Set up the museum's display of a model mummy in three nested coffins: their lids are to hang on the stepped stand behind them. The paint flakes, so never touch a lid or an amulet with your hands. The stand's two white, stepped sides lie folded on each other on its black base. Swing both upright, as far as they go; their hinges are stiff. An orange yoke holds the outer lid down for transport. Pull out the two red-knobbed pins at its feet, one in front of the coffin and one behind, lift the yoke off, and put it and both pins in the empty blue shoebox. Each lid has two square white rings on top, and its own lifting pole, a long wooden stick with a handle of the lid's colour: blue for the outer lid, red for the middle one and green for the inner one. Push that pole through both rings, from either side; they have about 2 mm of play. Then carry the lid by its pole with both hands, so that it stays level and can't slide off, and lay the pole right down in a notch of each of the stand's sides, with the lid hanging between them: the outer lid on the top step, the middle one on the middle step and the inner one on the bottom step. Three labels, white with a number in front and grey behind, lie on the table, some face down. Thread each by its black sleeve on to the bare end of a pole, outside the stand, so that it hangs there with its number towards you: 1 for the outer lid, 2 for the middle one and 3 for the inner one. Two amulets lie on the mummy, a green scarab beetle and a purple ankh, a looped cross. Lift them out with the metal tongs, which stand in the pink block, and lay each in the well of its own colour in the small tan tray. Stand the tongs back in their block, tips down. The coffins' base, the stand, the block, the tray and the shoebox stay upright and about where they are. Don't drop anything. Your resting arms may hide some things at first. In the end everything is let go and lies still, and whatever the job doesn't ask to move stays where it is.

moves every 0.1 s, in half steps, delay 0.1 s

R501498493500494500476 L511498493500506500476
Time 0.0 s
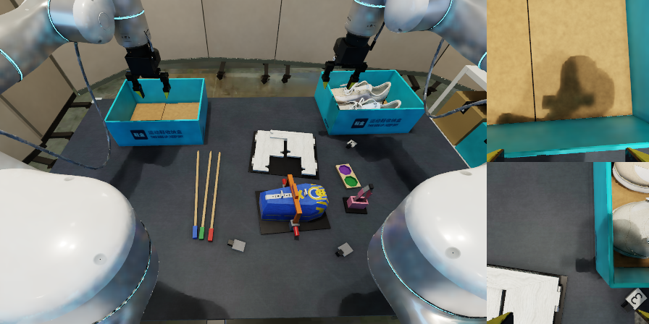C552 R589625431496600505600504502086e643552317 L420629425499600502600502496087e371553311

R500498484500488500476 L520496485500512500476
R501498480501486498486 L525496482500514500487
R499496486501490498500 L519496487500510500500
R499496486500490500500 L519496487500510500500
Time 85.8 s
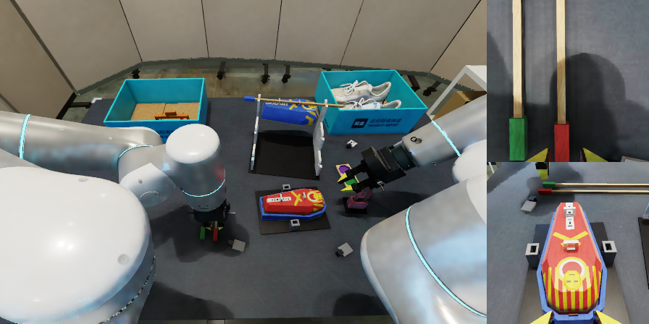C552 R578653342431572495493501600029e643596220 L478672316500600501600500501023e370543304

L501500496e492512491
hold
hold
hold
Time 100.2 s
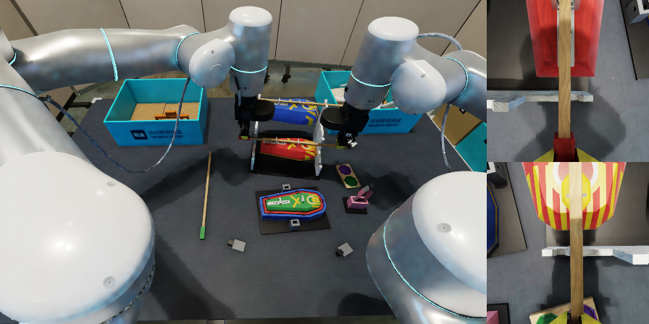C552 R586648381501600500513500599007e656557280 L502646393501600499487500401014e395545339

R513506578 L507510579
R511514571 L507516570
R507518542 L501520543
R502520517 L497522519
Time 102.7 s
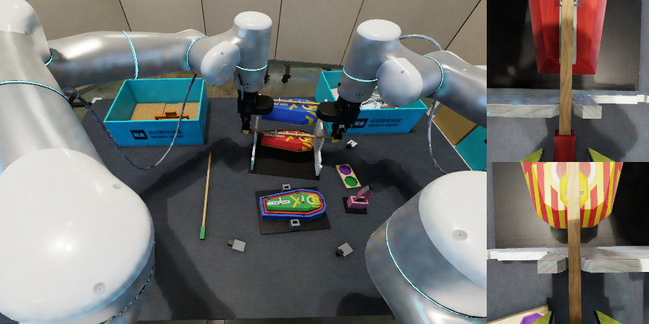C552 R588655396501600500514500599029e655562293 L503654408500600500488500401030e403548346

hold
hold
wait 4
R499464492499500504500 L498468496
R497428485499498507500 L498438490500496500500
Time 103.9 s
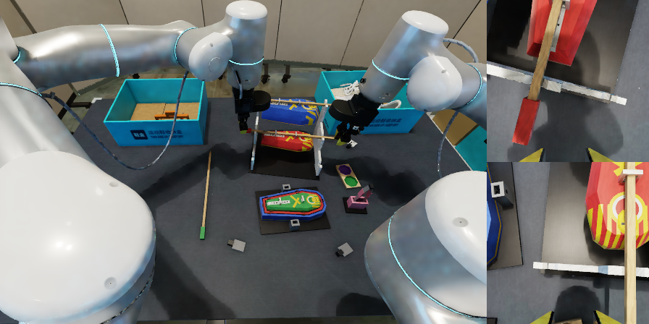C552 R585647380476597498504503600029e657569269 L498646396500600501518501402030e394544338

R468550341501490561500 L450524360497444500500
R471550344501490561500 L449532361497446500500
R477540374499494548500 L447544363497444500500
R485530412499500533500 L450550363497444500500
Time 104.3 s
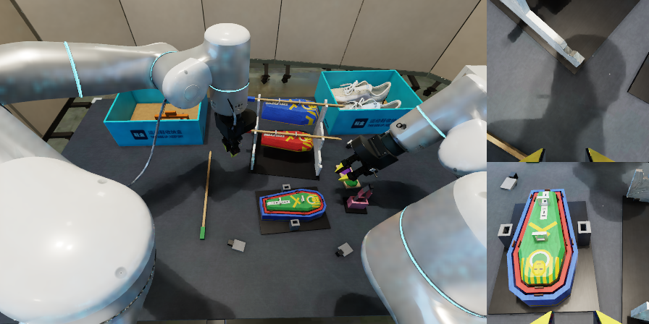C552 R580656350439579495493501600029e650588232 L489650371500600501560501420030e382542323

R492512460500500516500 L449554364497446500500
R497504485e497484487 L449554364497446500500e450514417
Re509474505 L450554363497444500500e452518411
L455554364496444499500
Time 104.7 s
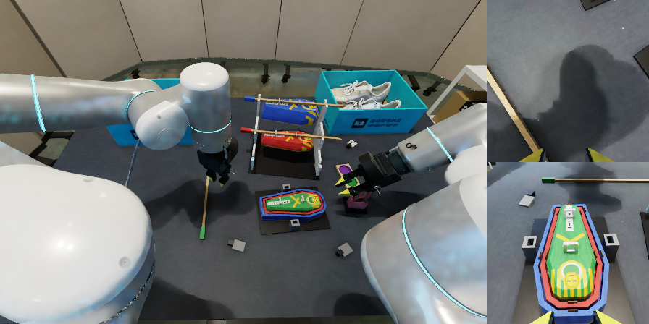C552 R578658342431572495493500600029e644591221 L479660347500600502588501453030e373542307

L454554361496444499500
L453554362496444499500
Re508476506 L464542387496458499500
Re508470506 L476530416496470499500
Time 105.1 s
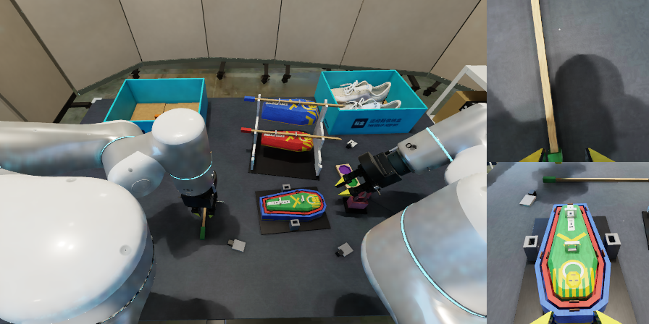C552 R578658342431572495493500600029e645589222 L469670324499600502600501491030e366544289

R500502497 L490514455497484497500
L498504480
L501502496
hold
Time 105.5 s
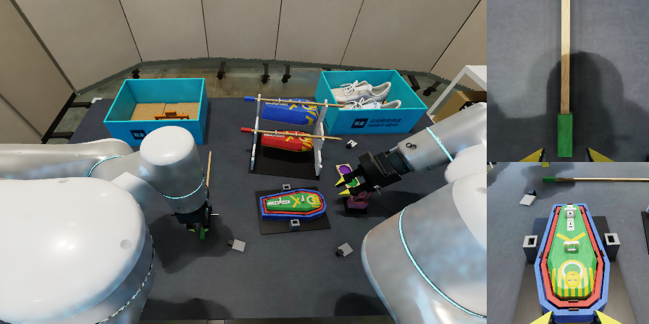C552 R578658342431572494492501600029e646586222 L467673316500600500600500502030e364545281

hold
hold
hold
hold
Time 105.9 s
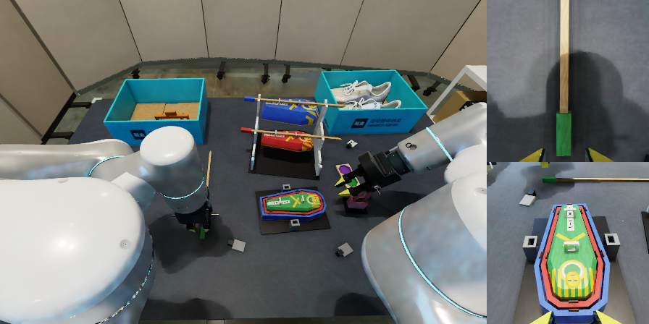C552 R578658342431572494493501600029e646585223 L467673316500600500600500502030e364546281

hold
L499518507
L500536513
L498548512
L499550507
L499538502
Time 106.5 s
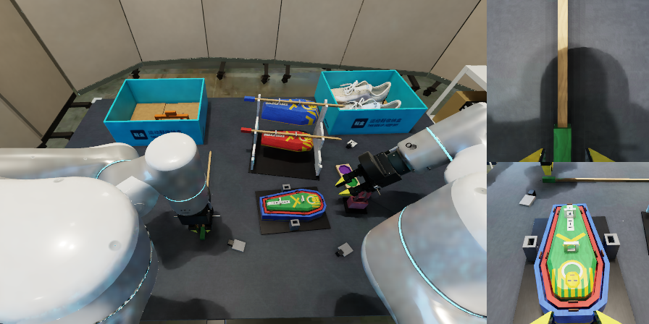C552 R578658342431572494493501600029e646585223 L467679318500600501600500501030e363551285

L499526502
L497514500
L499506502
L499502502499500502471
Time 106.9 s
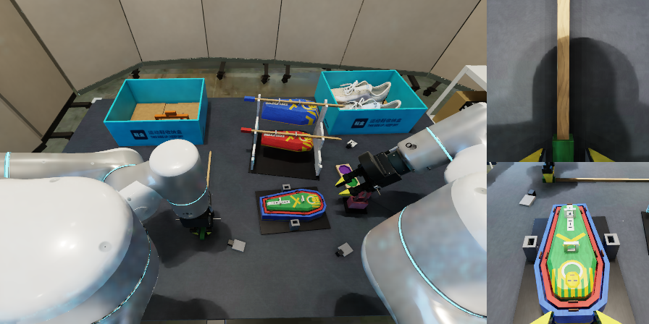C552 R578658342431572494493501600029e646585223 L467684318500600500600500501030e362556288

L499500502500500503471
L499500502502500501484e498508496
L502500501500502500488e496508492
L500500500500500500488
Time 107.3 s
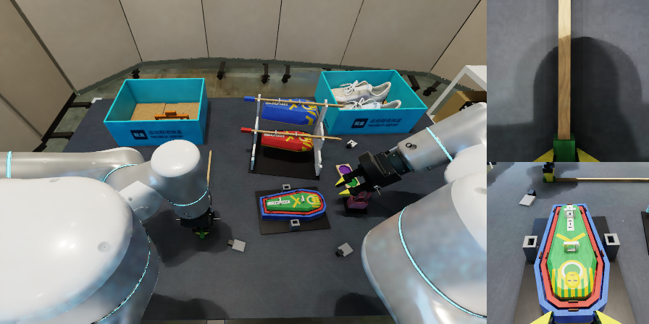C552 R578658342431572494493501600029e646585223 L467684318499600500600501501014e362556288

L500500500500500500488
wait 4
L497464500
L497426500500502500490
L482384506502518501490
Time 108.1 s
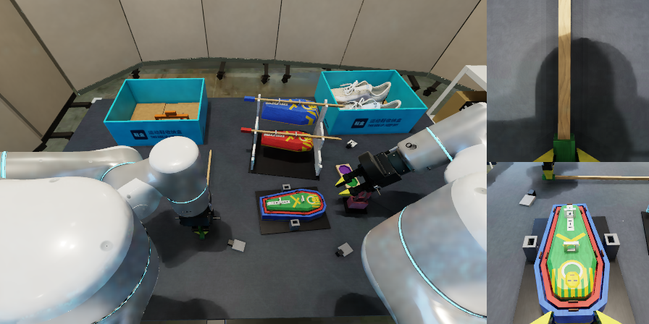C552 R578658342431572494493501600029e646585223 L467680318500600499600500501014e363552284

L468362510503532500490
L451360519504542501490
L441366521504548501490
L430414522506554502490
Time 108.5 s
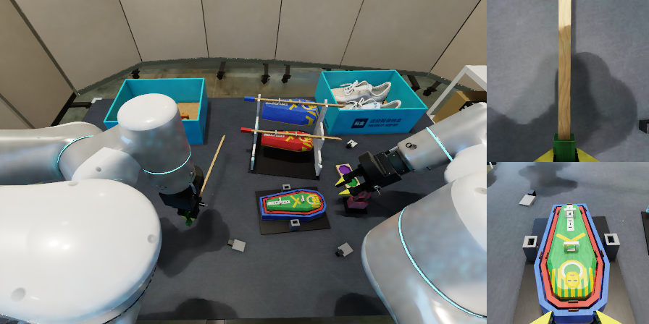C552 R578658342431572494493501600029e646585223 L460654319501600498596498472014e370529262

L424454526506558502490
L427496520502558501490
L421520526503558500490
L422542521500558497490
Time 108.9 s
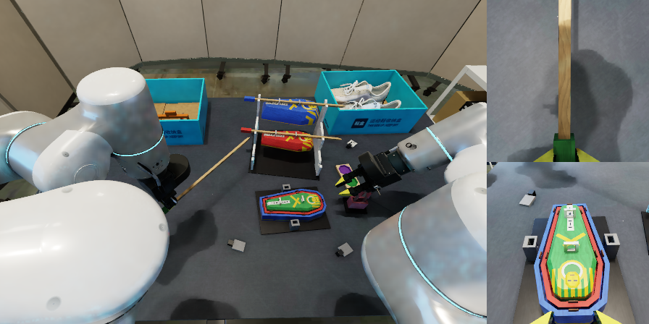C552 R578658342431572494493501600029e646585223 L446647323499600500572501430014e376524240

L422554519498556499490
L422562519498558499490
L423566517498560499490
L452568517500548500490
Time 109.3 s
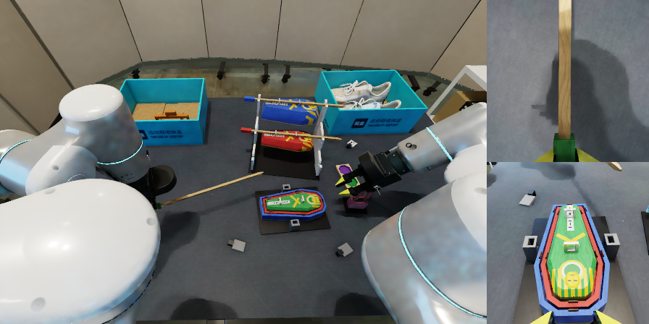C552 R578658342431572494493501600029e646585223 L432658328500600500530500405014e373533235

L483566514500536500490e471534544
L515544507498522499490e475520549
L523524501498506499490
L517508501
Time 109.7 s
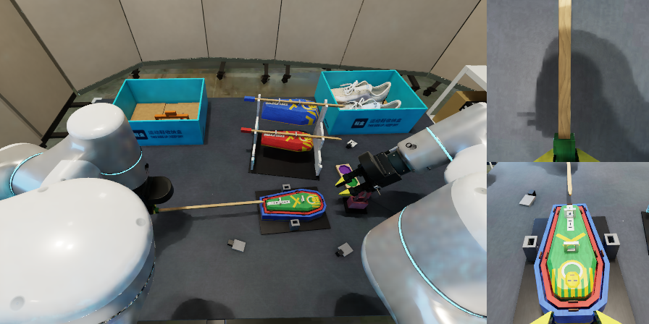C552 R578658342431572494493501600029e646585223 L429668330500600501509501400014e369539240

L507504501
hold
hold
L513502500
L524502502
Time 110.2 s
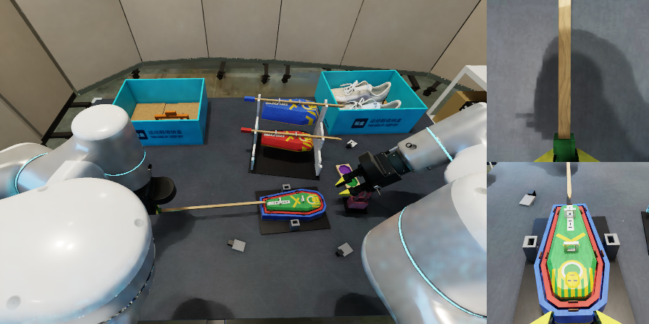C552 R578658342431572494493501600029e646585223 L430668330500600501509501400014e368540242

L539502503
L547500503
L541500503
L532500503
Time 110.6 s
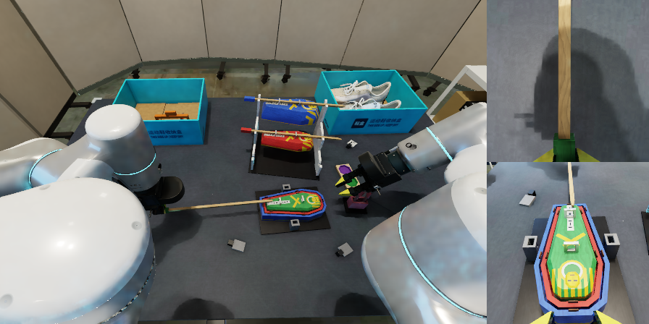C552 R578658342431572494493501600029e646585223 L436669331500600501510501400014e366541248

L516500500
L508500499
hold
hold
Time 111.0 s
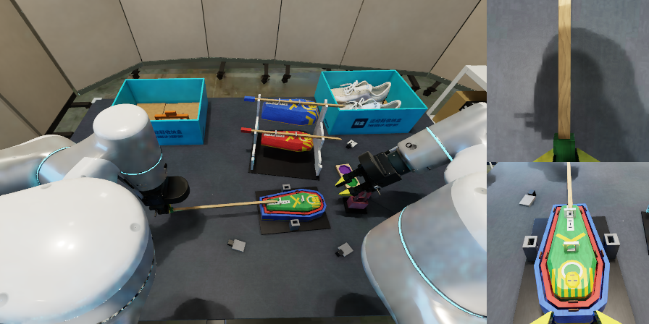C552 R578658342431572494493501600029e646585223 L439669331500600501509501400014e365542252

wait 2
L503498500
L506498499
L506500499
L506500499
L506500499
L506500499
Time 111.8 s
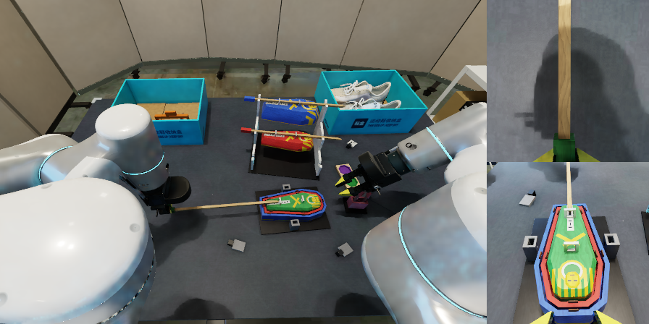C552 R578658342431572494493501600029e646585223 L440669331500600501509501400014e365542253

L506500499
L504500501
L506500502e500494516
L504500501e500492516
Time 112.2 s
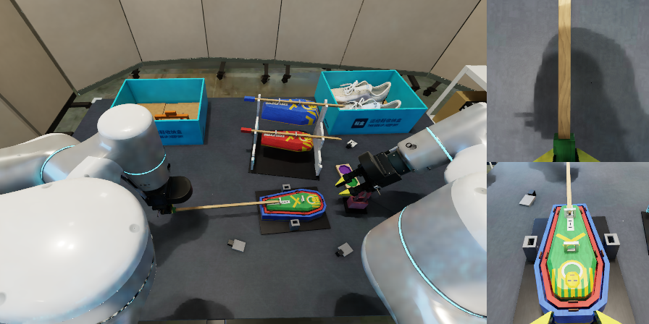C552 R578658342431572494493501600029e646585223 L441669331501600501508501400014e365542254

L503500500
L504500498
L506500499
L506500499
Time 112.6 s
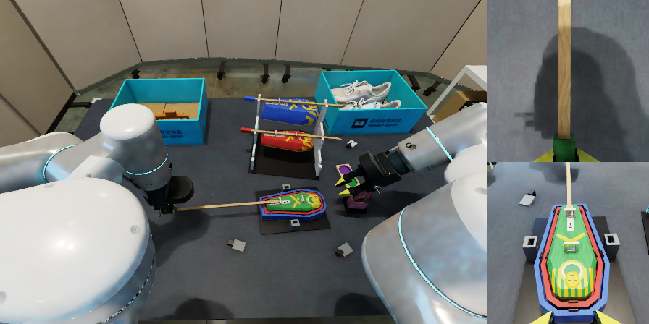C552 R578658342431572494493501600029e646585223 L442669331500600501508501400014e365541256

L506500499
L504498501
L504498501
L507500501
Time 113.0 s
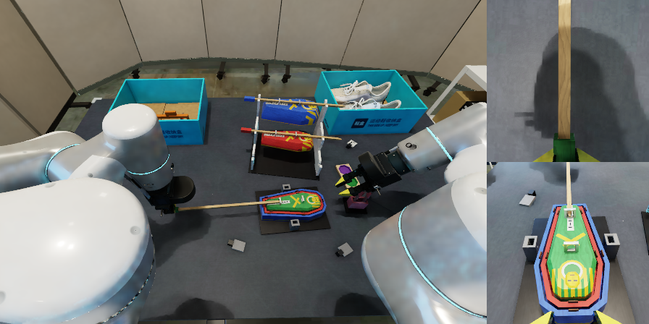C552 R578658342431572494493501600029e646585223 L443669331500600501508501400014e364541257

L506500499
hold
hold
hold
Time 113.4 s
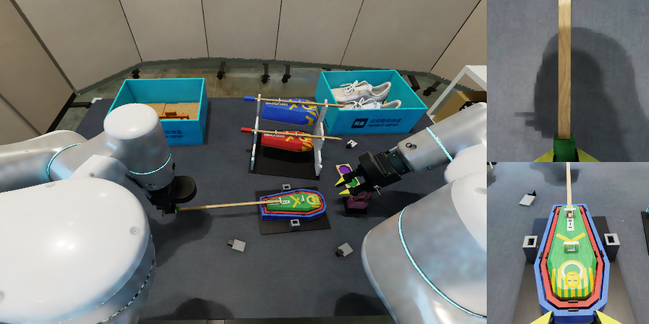C552 R578658342431572494493501600029e646585223 L444669331500600501508501400014e364542258

hold
L514500501
L530500501
L550500505
L560500506
L563498508
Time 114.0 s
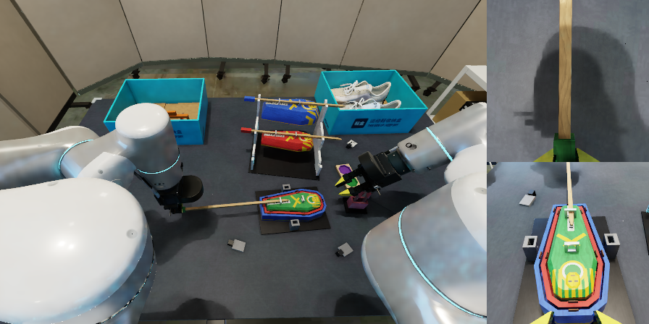C552 R578658342431572494493501600029e646585223 L450669332500600500510500401014e363544266

L559498507
L546500507
L535500505
L522500502
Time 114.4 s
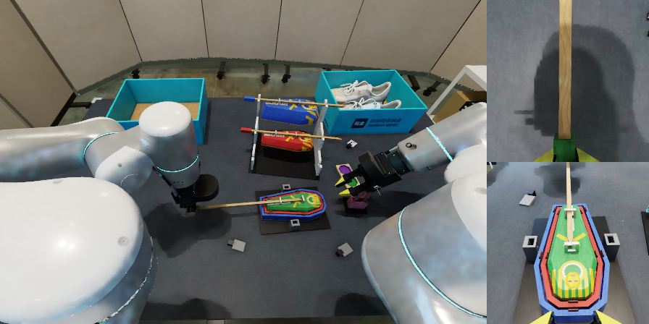C552 R578658342431572494493501600029e646585223 L460669332500600501509501400014e363547279

L515500504
L507500504e504494517
Le504492511
hold
